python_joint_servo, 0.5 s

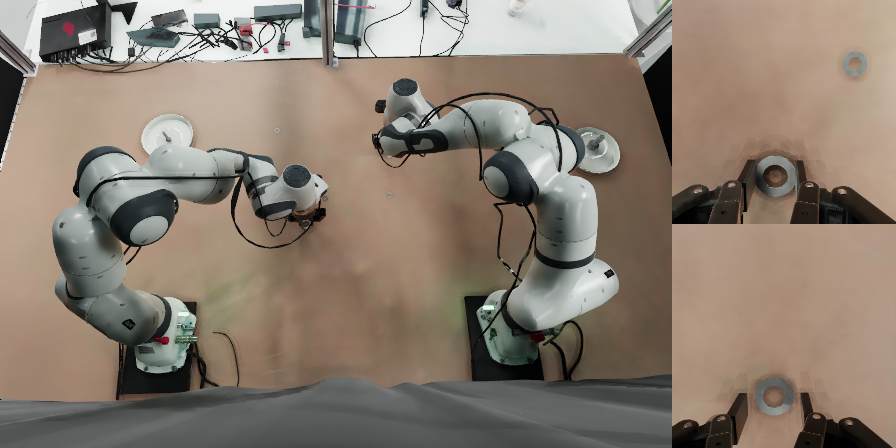R joints 22 40 9 -101 -9 141 34, 573 -202 24, -1 0 -100, 1 -100 0, 48. L joints -32 27 -20 -129 21 153 -69, 312 95 22, 0 0 -100, 0 -100 0, 36. Camera -143 -3 1309, 33 0 -95, -2 -100 -1
right.servo_j([0.378, 0.703, 0.151, -1.762, -0.152, 2.458, 0.594])
right.gripper.move(0.048)
left.servo_j([-0.565, 0.466, -0.352, -2.251, 0.365, 2.663, -1.212])
left.gripper.move(0.036)

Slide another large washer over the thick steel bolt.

right.servo_j([0.381, 0.700, 0.146, -1.773, -0.152, 2.470, 0.594])
left.servo_j([-0.576, 0.486, -0.343, -2.234, 0.382, 2.668, -1.231])
left.gripper.move(0.026)
